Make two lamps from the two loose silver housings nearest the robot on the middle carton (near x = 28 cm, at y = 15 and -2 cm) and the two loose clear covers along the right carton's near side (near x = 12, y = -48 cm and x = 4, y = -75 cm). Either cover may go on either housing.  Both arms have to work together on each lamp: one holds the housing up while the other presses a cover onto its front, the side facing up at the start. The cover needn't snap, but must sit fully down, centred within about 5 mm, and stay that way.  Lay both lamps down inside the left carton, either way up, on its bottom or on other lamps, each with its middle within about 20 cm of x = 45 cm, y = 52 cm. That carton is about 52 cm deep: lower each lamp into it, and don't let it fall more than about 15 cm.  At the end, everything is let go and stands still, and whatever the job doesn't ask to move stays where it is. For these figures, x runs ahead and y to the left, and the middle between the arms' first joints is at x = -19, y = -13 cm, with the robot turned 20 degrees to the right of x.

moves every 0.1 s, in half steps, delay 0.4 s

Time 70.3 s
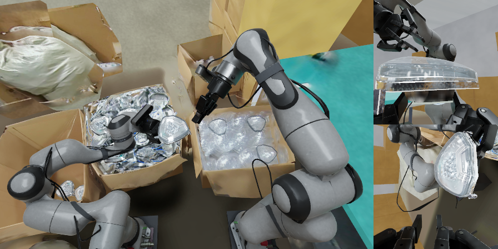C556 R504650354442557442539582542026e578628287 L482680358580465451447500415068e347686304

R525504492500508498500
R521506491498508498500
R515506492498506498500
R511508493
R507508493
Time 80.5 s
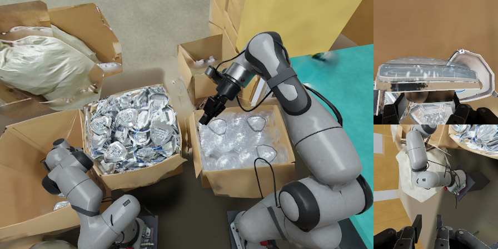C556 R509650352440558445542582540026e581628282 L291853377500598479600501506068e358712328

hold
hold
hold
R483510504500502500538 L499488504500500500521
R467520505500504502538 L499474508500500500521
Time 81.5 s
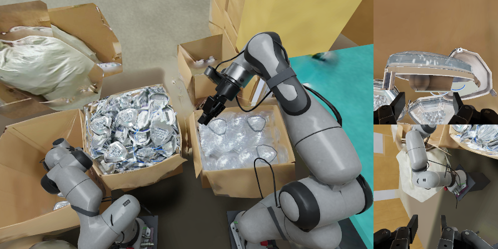C556 R507651353439557445541582540047e581628282 L291850378500598480600501506084e358709328

R418552521498514500500 L498408500494504497500
R435542517498512500500 L503428496494504497500
R433544517496512499500 L497426493496506497500
R431544518496514499500 L491424491496508497500
R420550521496516499500 L483418490496510497500
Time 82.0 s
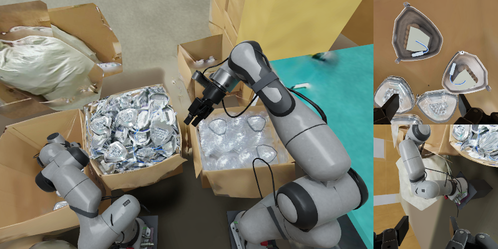C556 R493658355436556447541583538064e579628284 L288835382498598481600502505089e359700328

R435542515498514498500 L488434488496506497500
R433546515498512498500 L484430488496508497500
R431546518498514498500 L482428487496508497500
R422550521496514499500 L475420488496510499500
R437544517496512497500 L481436489496508497500
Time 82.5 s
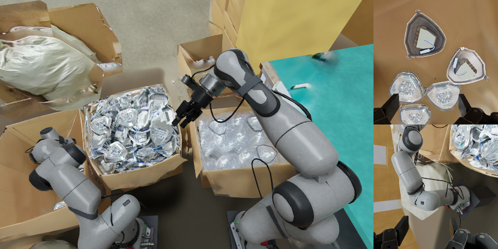C556 R481666358433555450542584536064e576628286 L284820382496598481600504499089e360690326

R435546517496512497500 L481430489496510497500
R432548521498514498500 L483426490496512497500
R424552522498516498500 L479418491496512497500
R439544518498512498500 L487434490496510497500
R437548515496512497500 L489428490496510497500
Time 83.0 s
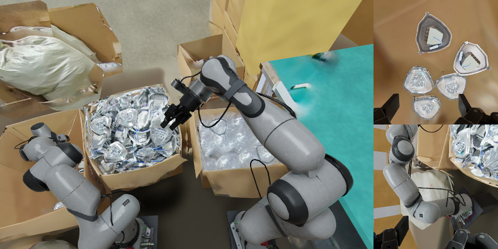C556 R470671360431554452543584534064e573628289 L279808381494598481600505494089e360683324

R435550519496514497500 L490424488496514497500
R426556522498514500500 L490416488498516498500
R441548518498512498500 L495432489498512498500
R439552518498512498500 L500426486498512498500
R437554519498512498500 L502422484497514495500
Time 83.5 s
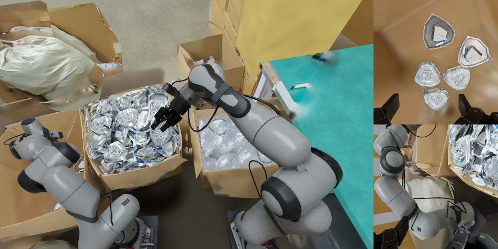C556 R459678362428553455543585531064e569628292 L274794381491598482599506486089e361677321

R428558522498514500500 L504414484497518495500
R443548518498510500500 L504430486497514495500
R441554520500510500500 L506426485499514496500
R438556523500510500500 L508424483499516496500
R430560526502510500500 L509414481499518496500
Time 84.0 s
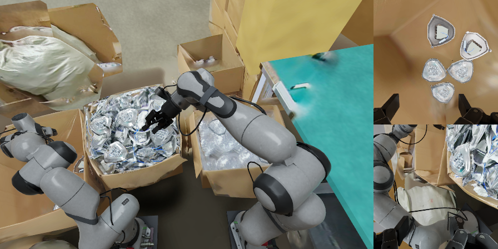C556 R447685364426552458545585527064e564629296 L271780380489598484597507476089e364669318

R442550522502508500500 L508430483497514495500
R440554524504508501500 L511426481497514495500
R438556525504508501500 L513422482497516495500
R432562527504508501500 L513416482499520496500
R444552522504506501500 L512432484499514496500
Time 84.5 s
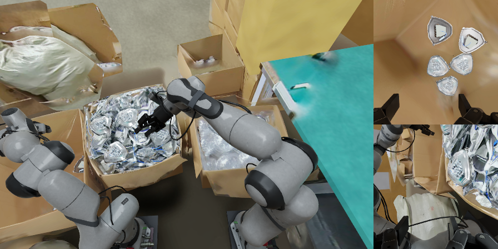C556 R436695366424551461546586523064e558631301 L271763378487598486594507466089e367661314

R442558524504506501500 L515428480499514496500
R440562526504508503500 L517424478499516496500
R434568527502510502500 L519416479499518494500
R446558523502508502500 L517432482499514494500
R444562522504506501500 L519428480499514494500
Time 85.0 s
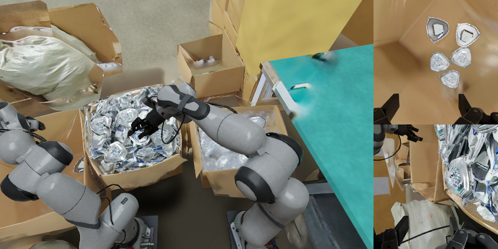C556 R426703368422551464547586521064e551634306 L272749376486598487589507456089e371654309

R442564524504508501500 L523426481501516494500
R436568525504508501500 L525418479501518492500
R449558521504506501500 L523436483501514492500
R455554520504506501500 L527430482503514492500
R458548522504506503500 L529428482503514490500
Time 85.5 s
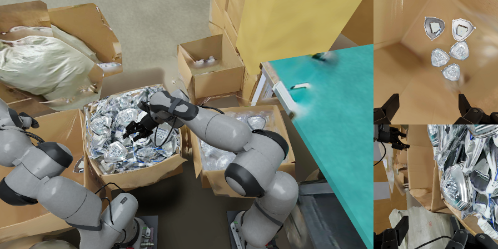C556 R418712370421550466547586519064e545637310 L273736372484598488584507447089e375649305

R460548523504506503500 L533420480503516490500
R469538520504506503500 L528436486503512490500
R477530517 L531432484503514492500
R486518514 L535430483503516490500
R490512513 L537422481503518490500
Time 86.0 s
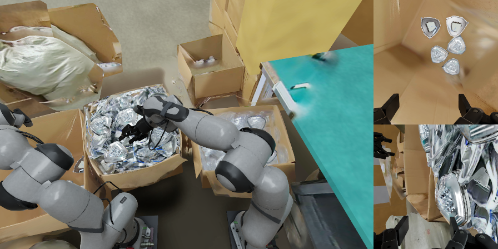C556 R410721371419550468547587517064e539641314 L276721368484598489578506437089e381643301

R492508511 L530438486503514490500
R495510509 L533434482503514490500
R497510508 L537432481503514490500
R497508504 L539424479503516490500
R499504504 L533440484503512492500
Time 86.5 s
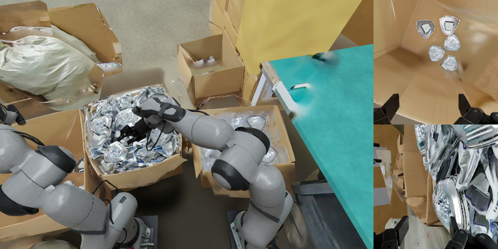C556 R408723373419550469546587517064e537643316 L281707364484598490571505430089e386638297

L536436485503514492500
R504498503 L536438485503514490500
R504498503 L536440485503514490500
L532444486503514490500
L525456493505510493500
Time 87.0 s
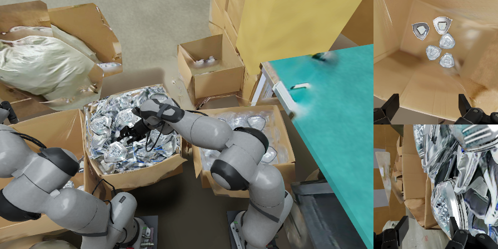C556 R407725373419550471547587518064e537643316 L285696360484598491565504424089e392635293

R501498496 L521464497505508493500
R501498496 L516470500505506493500
L516474500505506491500
L514476502505506491500
L512476504505506493500
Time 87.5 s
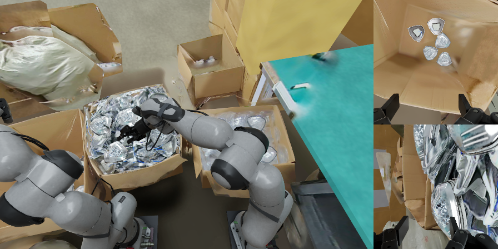C556 R408724374418550471547587518064e537643316 L290686356484598492559503419089e396633291

L509476505505504493500
L511476506505504493500
L509476505505504493500
L507482507505504493500
L505486509505502493500
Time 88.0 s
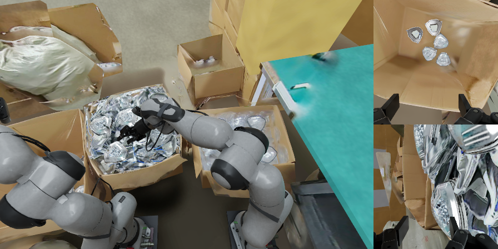C556 R407724374418550471547587518064e537643316 L292683354485598492556502417089e398632289

L502490512505502493500
L500492512505500493500
L500492512505500493500
L500492514505500493500
L496492512505500495500
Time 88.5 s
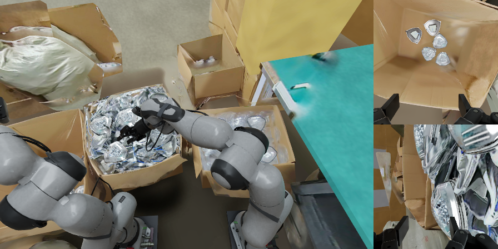C556 R407724374418550471547587518064e537643316 L293681353485598492555502417089e399632289

L492494511
L491500509
L493502507
L495504503
hold
